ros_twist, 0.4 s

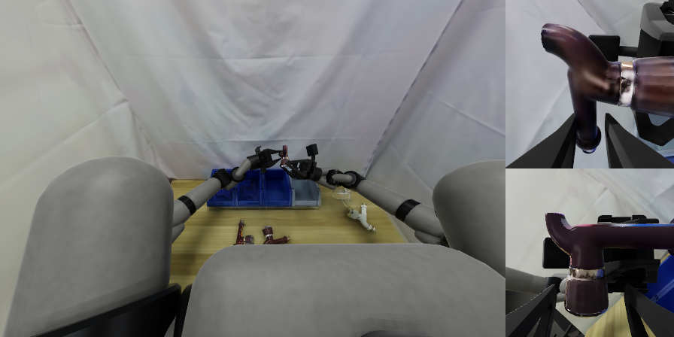R 467 -66 219, 9 94 33, 62 20 -76, 57. L 524 -54 218, 31 -95 6, -71 -27 -65, 23. Base. Camera 66 58 617, 69 0 -72, -1 -100 -1

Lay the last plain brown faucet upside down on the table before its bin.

right_twist: {linear: {x: 0.005, y: 0.002, z: 0.005}, angular: {x: 0.00, y: 0.00, z: -0.02}}
right_gripper: {position: 0.017}
left_twist: {linear: {x: 0.000, y: 0.000, z: 0.000}, angular: {x: 0.00, y: 0.00, z: 0.00}}
left_gripper: {position: 0.000}
cmd_vel: {linear: {x: 0.000, y: 0.000}, angular: {z: 0.000}}
